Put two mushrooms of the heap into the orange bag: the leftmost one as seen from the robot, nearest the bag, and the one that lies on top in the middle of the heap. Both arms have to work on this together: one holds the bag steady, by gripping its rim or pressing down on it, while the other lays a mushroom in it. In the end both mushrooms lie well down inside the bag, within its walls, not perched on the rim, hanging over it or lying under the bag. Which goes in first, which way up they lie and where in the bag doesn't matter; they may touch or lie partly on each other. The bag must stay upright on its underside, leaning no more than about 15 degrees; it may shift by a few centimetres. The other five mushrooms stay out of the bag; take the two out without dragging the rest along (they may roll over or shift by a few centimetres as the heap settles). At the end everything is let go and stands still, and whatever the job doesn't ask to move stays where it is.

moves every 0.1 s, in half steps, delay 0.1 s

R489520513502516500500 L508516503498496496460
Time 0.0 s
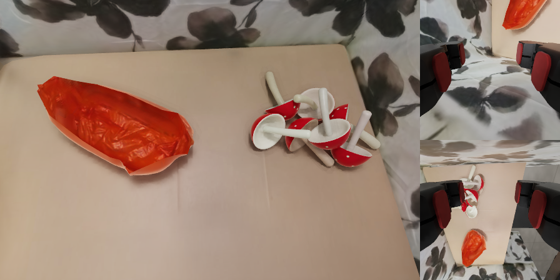C570 R606554282498600498507498400106e587475228 L408552291499582558506558418106e438465166

R476538525504532502500 L518538497492494494460
R464554536506544504500 L530562498487488489460e529508544
R457564543508554506500 L540578501485484487460e532510556
R455568547508556506500 L546588501483482485496
R457568547508556506500 L546590503481480483490
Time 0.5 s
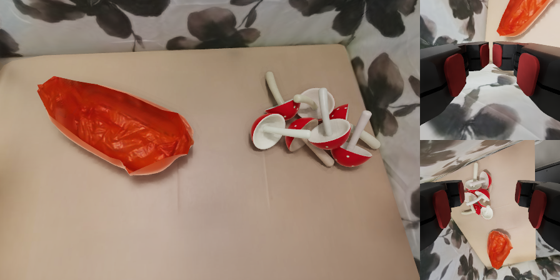C570 R598568291496600504470502405106e578479227 L415564293501586552519550416008e443467174

R457568547505556508500 L548592501479478483500
R457568545505556510500 L548592501479476483500
R455570545505556510500e491500489 L546590501479474485500
R455568547505556510500 L546590501477474485499e495514572
R457566547505554512500 L546592499477474485499e487516575
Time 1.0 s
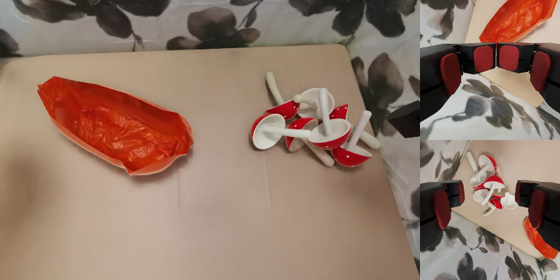C570 R587588303492599512425502434106e570484227 L427586296505593537545531416001e446471192

R459566545503556512500 L544592499477474486499
R461572540501550512500 L538592496479476489499
R466574538503544512500 L532594494481478491499
R474574530501524508500e509508517 L518582493486488495499e487522551
R482572525 L508568493494498500499e484510531
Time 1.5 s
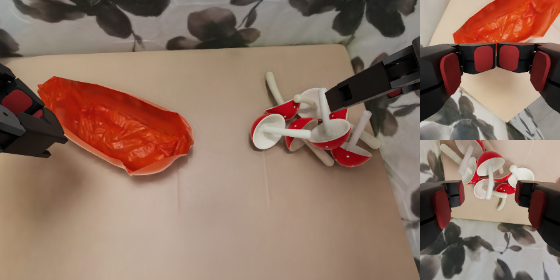C570 R577608314489598519404495473106e569487229 L438609297509597522565511425001e446477211

R491538513 L501536492
R496506504 L501512490
R498496502 L501506490
R498496504 L501506492
R498496504 L499504492
R498496502 L501504490
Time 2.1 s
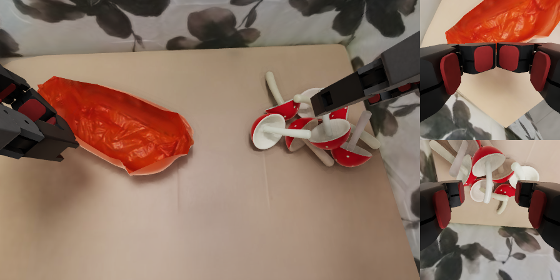C570 R576616315489598518404494474106e570489232 L438615298509597522565511425001e444478214

L500504494
hold
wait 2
R496518504500500500495 L502526500500500500506
R494536508500500498495 L504550500
R493550512500500498492 L504552500
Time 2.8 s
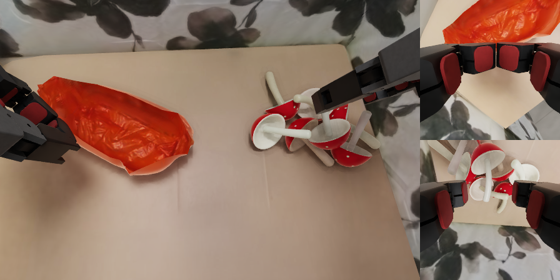C570 R576617317489598519404494474100e570490233 L438619297509597521565510425001e444479215

R491558513502498500495e523502521 L504546502
R491554509502498500492e531496520 L502536502e487506519
R495542510500500500492 L502528502e483502515
R497534508500500500492 L500524504
R498528504500500500492 L500526502
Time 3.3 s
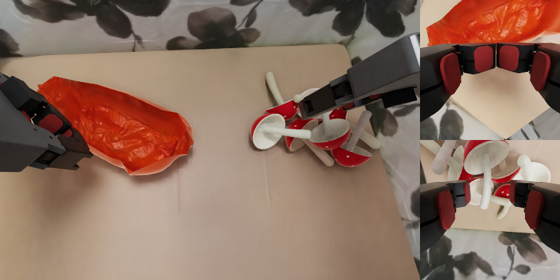C570 R574630319490598519404495473073e572492237 L439629298509597521565510425001e443482220

R498526504500500500492e521500515 L502526502
R498526504500500500492e525498516 L502526502
R500512504500500500492 L502514502
R500502500500500500492
R500500500500500500492
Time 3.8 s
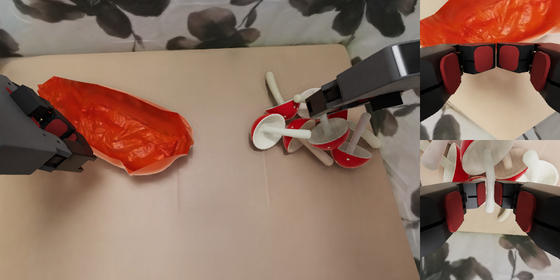C570 R573635320489597520404495473041e575493240 L439635298509597521565510425001e442484223

R500500500500500500492
R500500500500500500496
R500500500500500500492
R500500500500500500496
R500500500500500500492
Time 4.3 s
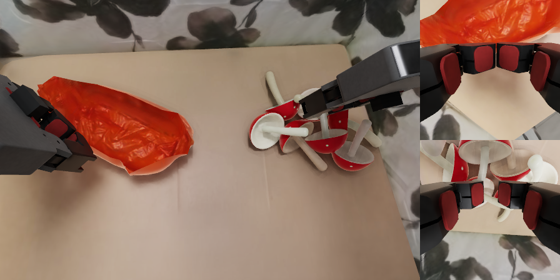C570 R573635320489597520404495473010e575493240 L439635298509597521565510425001e442484223

R500500500500500500496
hold
hold
R500476496500500500506
R500450494
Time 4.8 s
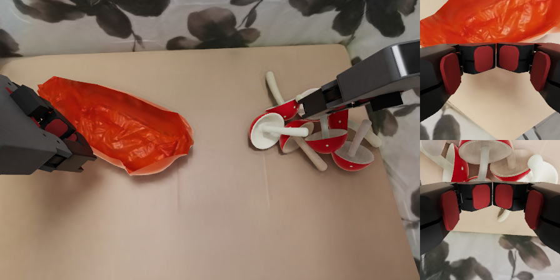C570 R573635320489598519404495473002e575492239 L439635298509597521565510425001e442484223

R501424488
R501404486
R501406486
R501414488
R501454492
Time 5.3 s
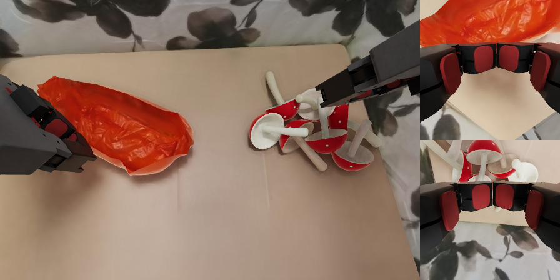C570 R573614317489598519404495473002e576485232 L439635298509597521565510425001e442484223

R500488498
hold
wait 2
L500504500
L500506500
L500504500
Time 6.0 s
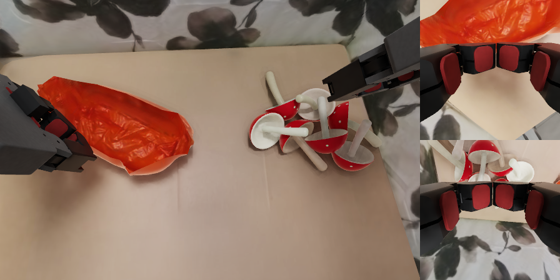C570 R573609317489597520404495473002e577483230 L439635298509597521565510425001e442484223

hold
L500504500
L500506500
L500506498
hold
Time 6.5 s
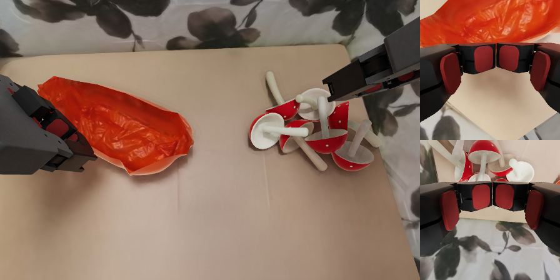C570 R573609317489597520404495473002e576483230 L439636298509597521565510425001e442485224

hold
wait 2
R506514500498508498540
R510528499498514498540
R512542497498520496540
R516550499498526494540
